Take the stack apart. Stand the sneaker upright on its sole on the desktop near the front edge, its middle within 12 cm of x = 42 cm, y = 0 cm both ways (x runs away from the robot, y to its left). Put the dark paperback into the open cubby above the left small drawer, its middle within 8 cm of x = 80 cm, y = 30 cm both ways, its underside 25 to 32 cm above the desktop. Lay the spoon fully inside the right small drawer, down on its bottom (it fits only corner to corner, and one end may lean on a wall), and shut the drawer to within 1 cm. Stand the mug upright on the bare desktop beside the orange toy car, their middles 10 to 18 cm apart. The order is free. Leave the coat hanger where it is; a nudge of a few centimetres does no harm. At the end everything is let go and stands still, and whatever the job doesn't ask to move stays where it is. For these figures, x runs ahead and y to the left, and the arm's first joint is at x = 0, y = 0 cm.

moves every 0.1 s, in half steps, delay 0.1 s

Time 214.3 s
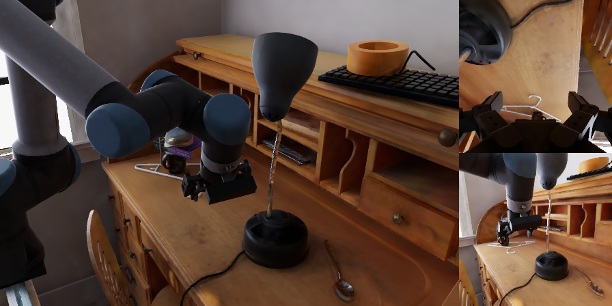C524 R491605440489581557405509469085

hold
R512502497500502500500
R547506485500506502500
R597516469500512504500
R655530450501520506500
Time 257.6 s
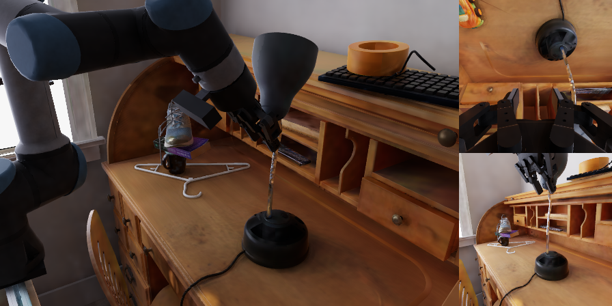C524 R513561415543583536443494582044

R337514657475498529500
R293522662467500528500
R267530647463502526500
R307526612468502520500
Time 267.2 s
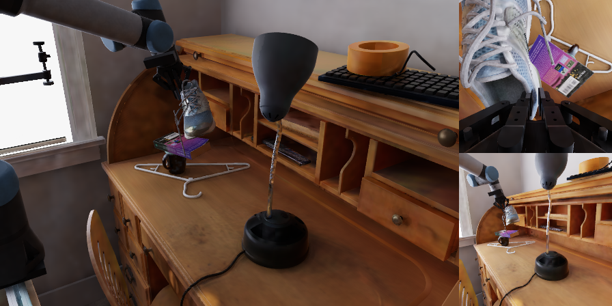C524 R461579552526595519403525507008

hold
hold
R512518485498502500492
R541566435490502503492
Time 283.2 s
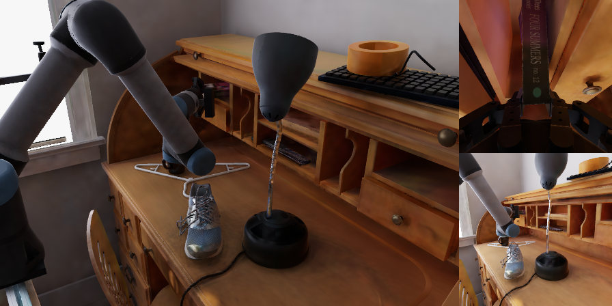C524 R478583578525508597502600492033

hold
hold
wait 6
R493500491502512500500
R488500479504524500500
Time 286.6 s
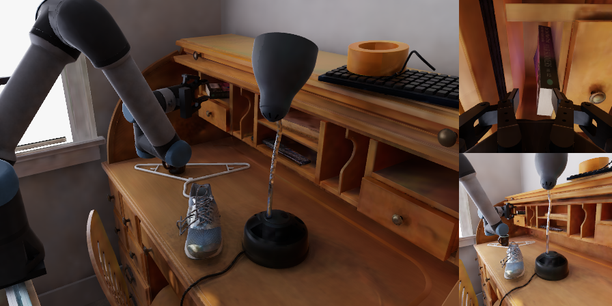C524 R481578572567500574500600500044

R506504501
R491504491
R480506486
R478504484
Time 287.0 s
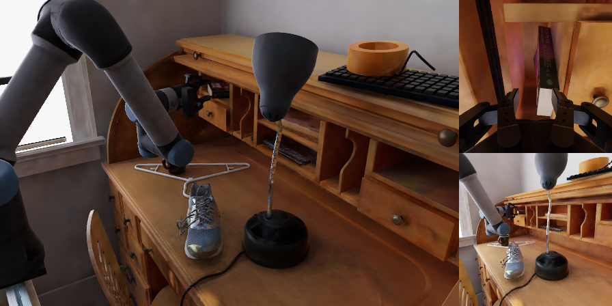C524 R482579572567500574500600500044

R454480469
R431458455
R437458461
R450466469
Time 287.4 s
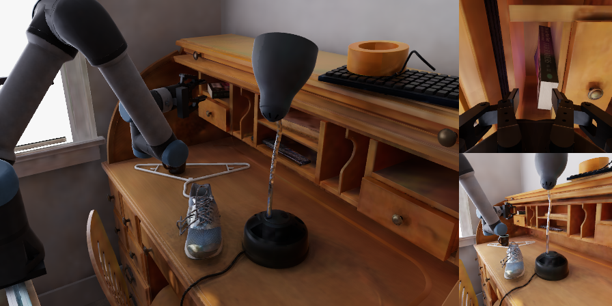C524 R477577569567500574500600500044

R470480481
R485490490
R494496497
hold
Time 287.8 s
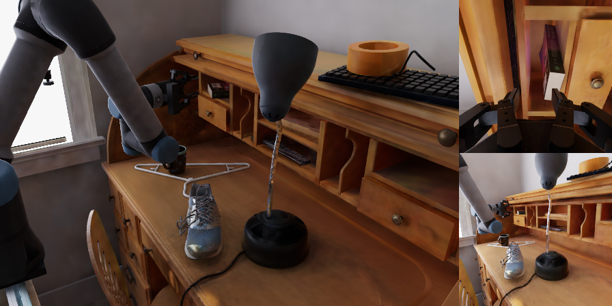C524 R472574566567500574500600500044

R504502504
R506504503
R506504503
R507506505500500504500
R503508506499500510500
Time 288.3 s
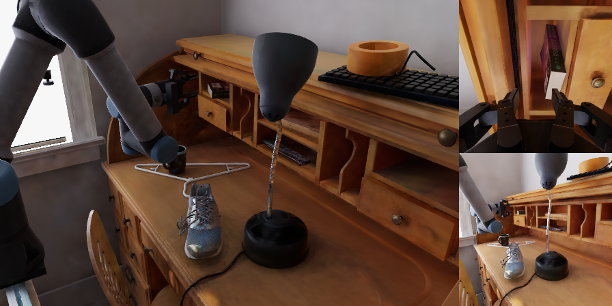C524 R472573566567500574500600500044

R497514508497500523500
R489520509494500535500
R477526507491500549500
R464534504491502561500
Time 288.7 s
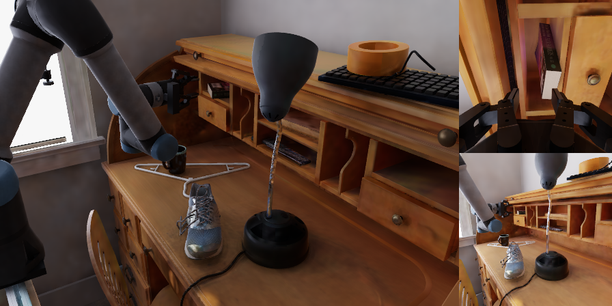C524 R472575567567506574493600499044

R451544497488504570500
R436552489486506576500
R425560478485510580500
R414566465483512582500
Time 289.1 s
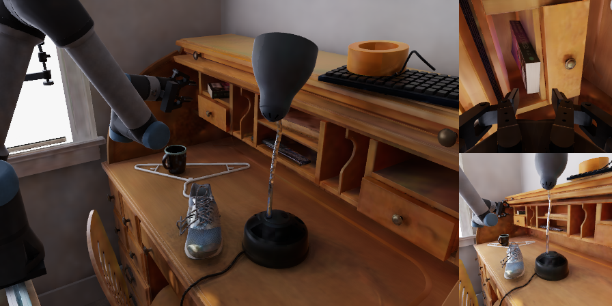C524 R467580567563527573466594494044

R404568454481516581500
R401568447478518577500
R401566443480520569500
R407558442481518561500
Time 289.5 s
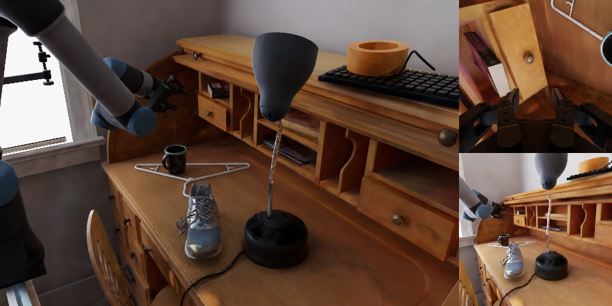C524 R457588563554552566436577491044

R420550447483516548500
R437536457488512536500
R456524471491508523500
R472514481496506515500
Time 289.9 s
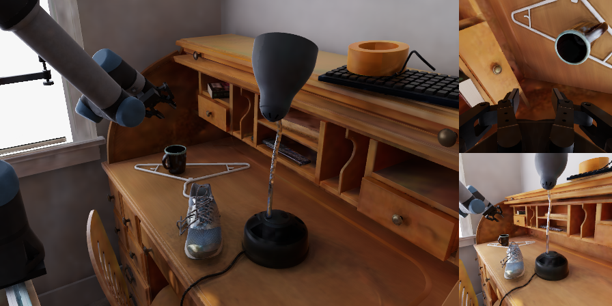C524 R448594557545567559421560491044

R483508488497502508500
R489504493
R493502495
R493500495
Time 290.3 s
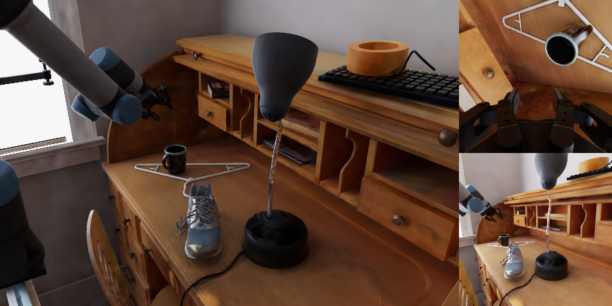C524 R446595556543570557418557491044

R496500496
R498500496
hold
hold
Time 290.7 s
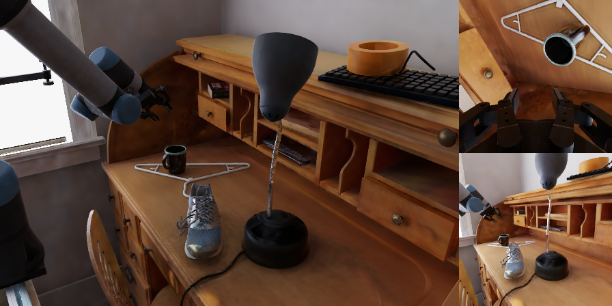C524 R445595555542571557418556491044

R502504502498502500500
R505514508494502505500
R510528513489506511500
R512546521482508520500
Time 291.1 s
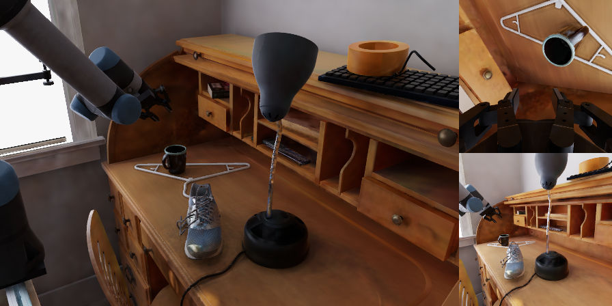C524 R445596555542572556417555491044

R515562526475510529500
R515574528468512536500
R513584529463516542500
R509588525459518545500
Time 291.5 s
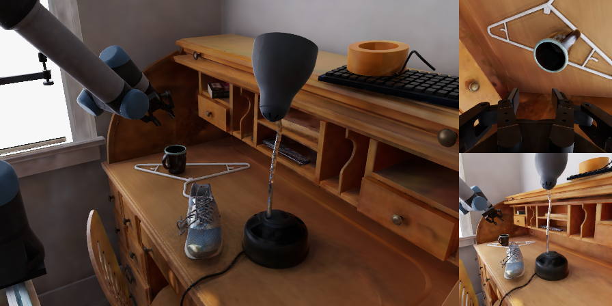C524 R447602558535581547411545489044

R502588522455520545500
R496584515451520546500
R491578509451520544500
R486568502450518542500
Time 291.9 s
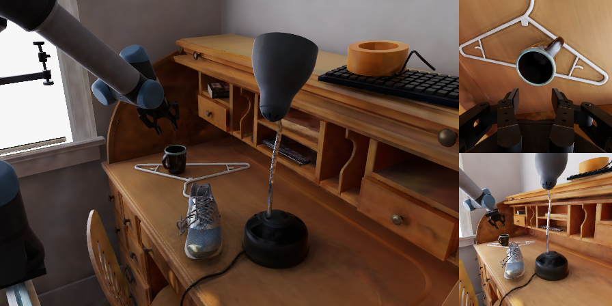C524 R447613560522593529404525490044

R483556496454518537500
R481544494459516531500
R483534494464512524500
R487524495474508517500
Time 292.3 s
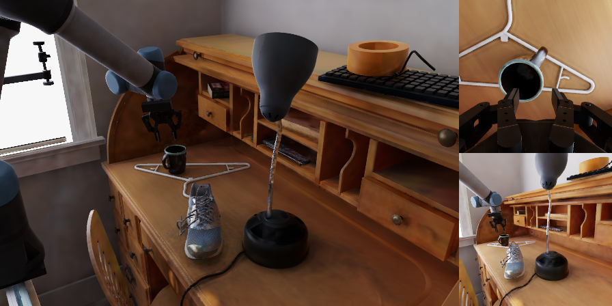C524 R445620560507599510400508495044

R492516497483506510500
R496510500491502507500
R498506502494502503500
R500504502
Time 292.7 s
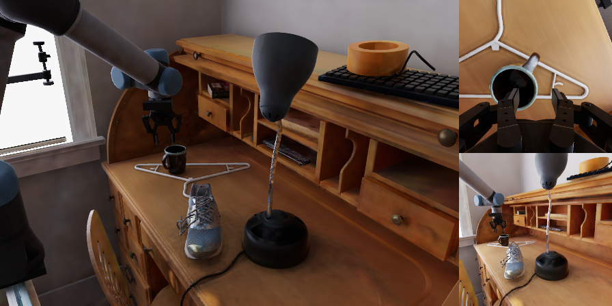C524 R444622559502600501400502497044

R500502504
R502502504
hold
hold
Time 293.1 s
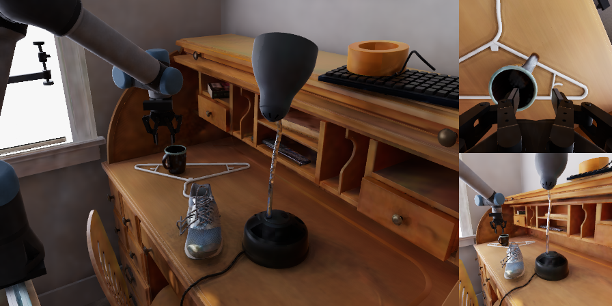C524 R444622559501600500400501498044

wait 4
R500508500
R500516500
R500524498
R498528498
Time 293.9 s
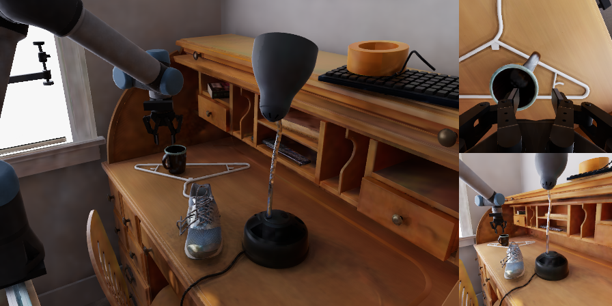C524 R444623559502600500400502498044

R498530498
R498528498
R498528498
R498526496
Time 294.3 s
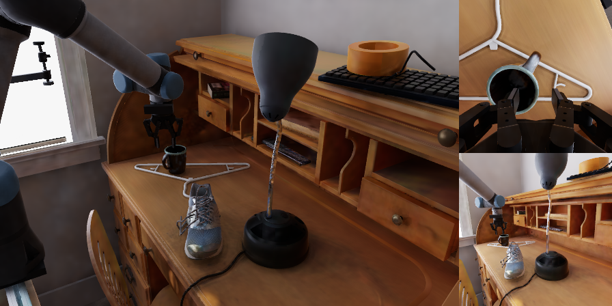C524 R444626560502600500400502498044

R498524496
R498522496
R498520496
R498518498
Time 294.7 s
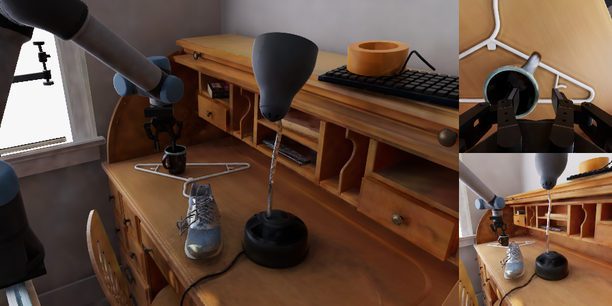C524 R444628560502600500400502498044

R498516498
R498514498
R498514496
R498512496
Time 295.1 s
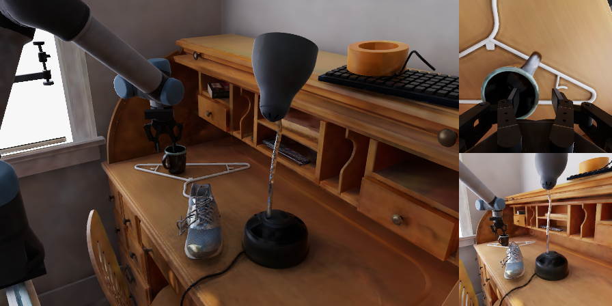C524 R444630560502600500400502498044

R498512496
R498512496
R498512496
R498512496
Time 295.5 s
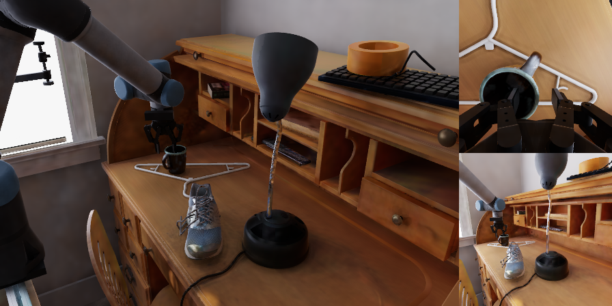C524 R444631560502600500400502498044

R498512496
R498512498
R498512498
R498512498
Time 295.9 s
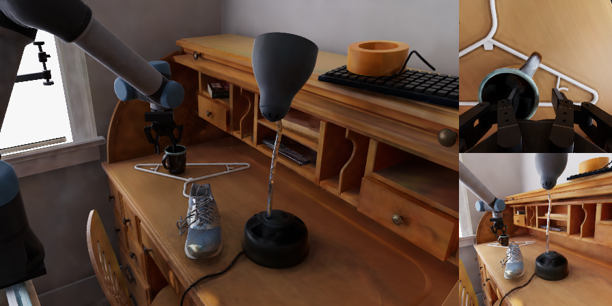C524 R444632560502600500400502498044

R498510496
R498508496
R498508496
R498506496
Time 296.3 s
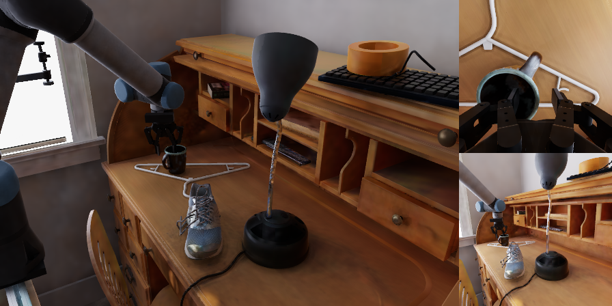C524 R444633560502600500400502498044

R498506496
R498504498
hold
hold
hold
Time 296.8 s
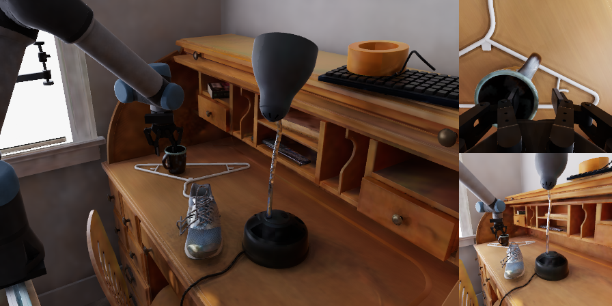C524 R444634559501600500400501498044

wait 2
R500498500500500500460
R500498500500500500460
R500498500500500500460
hold
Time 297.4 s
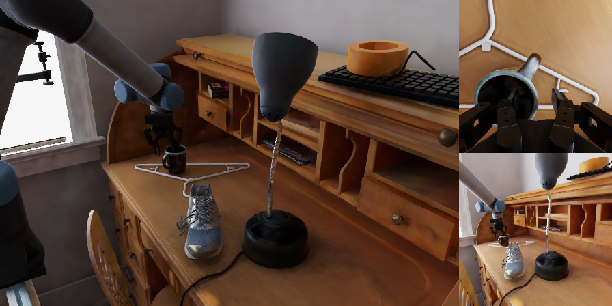C524 R444634559501600500400501498039

R500498500500500500465
R500498500500500500480
R507464493504500502491
R514430484506500501491
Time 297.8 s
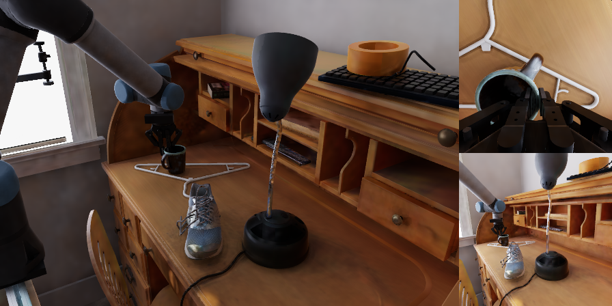C524 R444634559501600500400501498010

R534396462516502502491
R552372440524502501491
R565358420532504502491
R555388433526504501491
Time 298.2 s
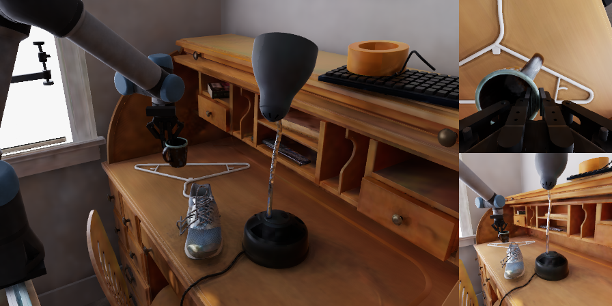C524 R447623555500600505400500498009

R558384427528504503491
R558386425528504503491
R563378420530504503491
R549404436524504501491
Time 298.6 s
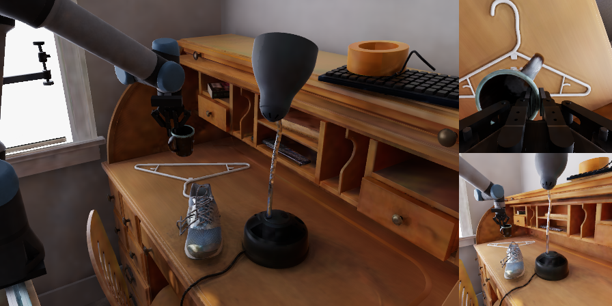C524 R454609547499599517400499499009

R535432456518502500491
R521460473512502499491
R511478487506500499491
R505488493
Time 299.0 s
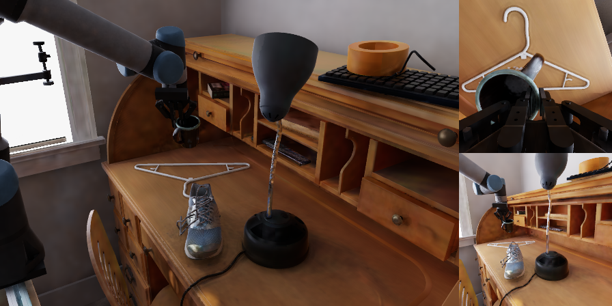C524 R459600541498597525400498500009

R504492496
R502496498
hold
hold
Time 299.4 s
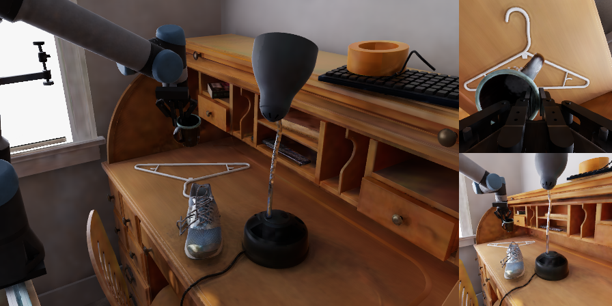C524 R459599540499597526400498500009

hold
R509500491500502500491
R536496462500508498491
R573490415500516496491
R611484359499526494491
R644478299499538492491
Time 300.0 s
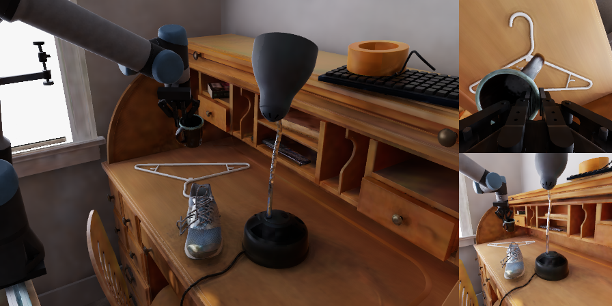C524 R463599536500596526400499503009

R619482328499532494491
R627480284497538492491
R624478244497544492491
R597482290497536492491
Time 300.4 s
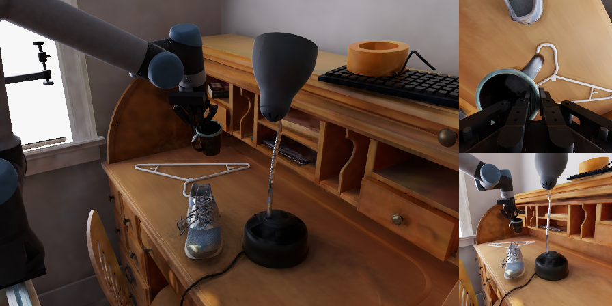C524 R481596510507596525402502519009

R592482248495542492491
R577482220495546491491
R557486272495538494491
R542486246493542493491
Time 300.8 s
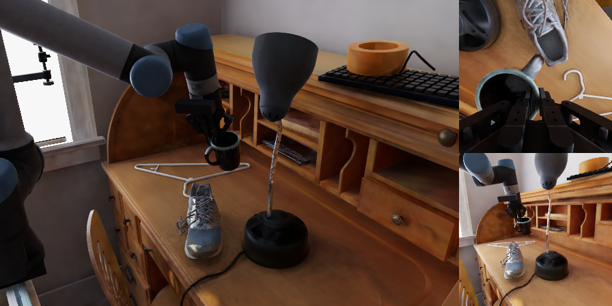C524 R491593484514596522406506534009

R525488240493544495491
R513492293493534495491
R500492289493536495491
R488494302494534497491
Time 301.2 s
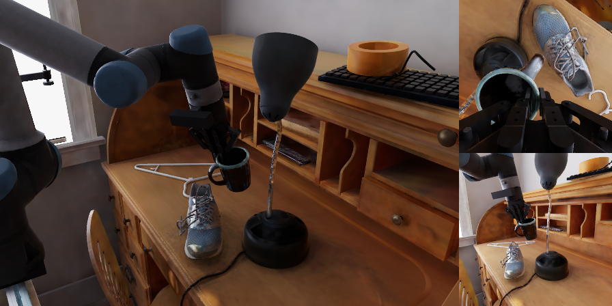C524 R495592454520596517414509549009

R481496317494532497491
R481498353496526498491
R485500401496518498491
R489500441498510500491
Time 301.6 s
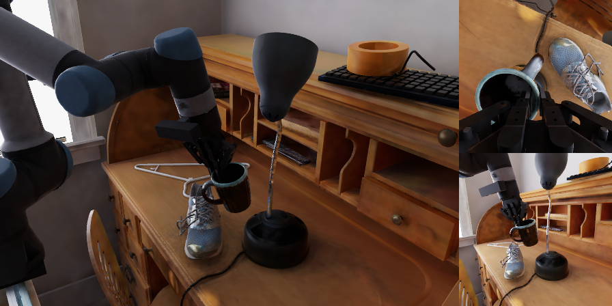C524 R494591431524596512422512561009

R495500470
R496500486
R497502494
R500502496
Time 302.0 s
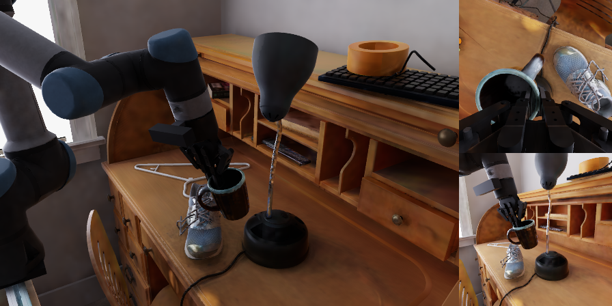C524 R493591428524596511423512562009

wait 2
R507506493500504502491
R527524475501516506491
R557552449500530514491
R590586419500548522491
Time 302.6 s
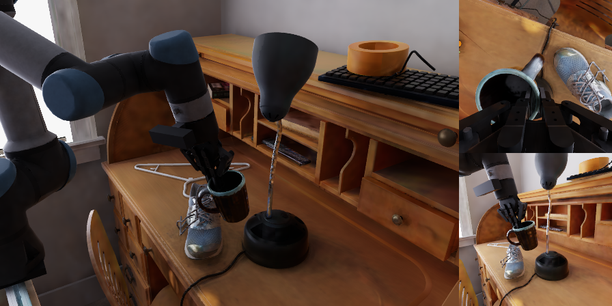C524 R494592426523597510424511564009

R615624392499564528491
R629660375498574532491
R630686367494578533491
R599650396495562525491
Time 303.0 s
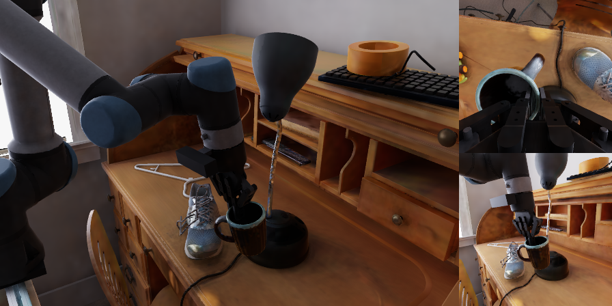C524 R506605415514599506440504580009

R586654404493558523491
R569642418492550519491
R555620433494540515491
R539588453495528511491
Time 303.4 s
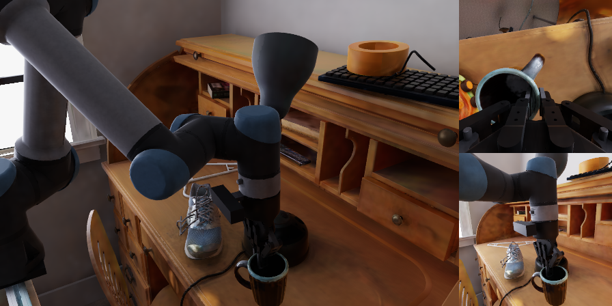C524 R517626402503600500464501593009

R525554471497518506491
R514530484498510502491
R509514491
R508506495
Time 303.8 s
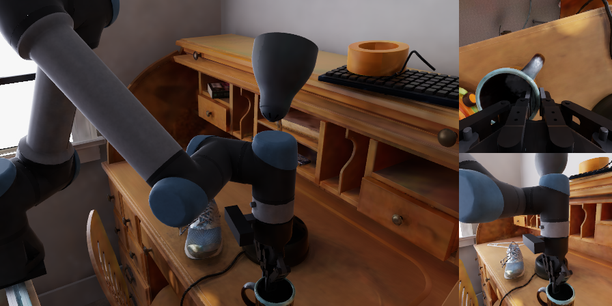C524 R519633399500600499471501596009

R506502497
R506500497
R504500500
hold
